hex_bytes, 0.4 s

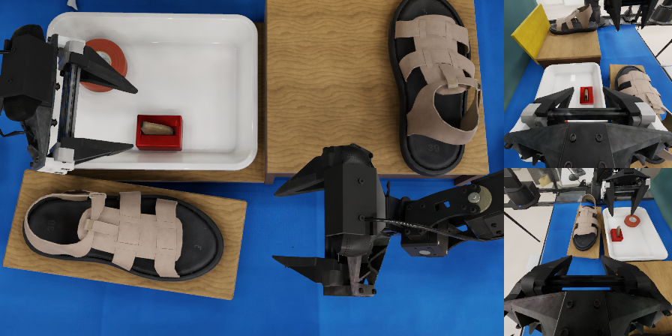R 48 601 65, -79 61 1, 3 2 100, 65. L -142 637 201, 86 51 -1, -3 3 -100, 65. Camera 777, 2 98 21, 100 -2 0

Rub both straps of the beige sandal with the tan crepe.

80575493678081384500071B7E683C7E774A7D7000
